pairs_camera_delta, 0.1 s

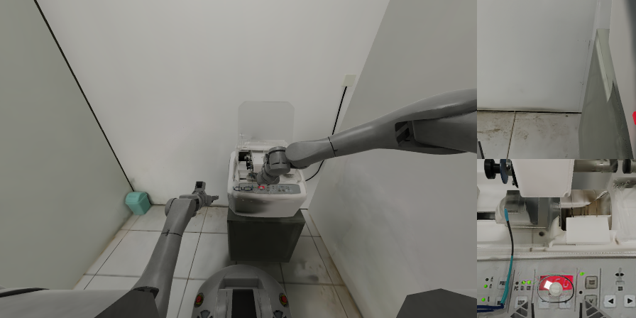R 142 139 769, 2 40 91, 100 2 -3, 34. L -194 241 865, 2 18 98, 100 0 -2, 119. Base. Camera 1452, 1 -86 -51

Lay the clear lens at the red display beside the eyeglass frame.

R: position x=+0 y=-2 z=+0 rotation rx=+0.2 ry=+0.0 rz=+0.0 grip=+2 | L: position x=+0 y=+0 z=+0 | base forward=+0 left=+0 turn_left=+0.0
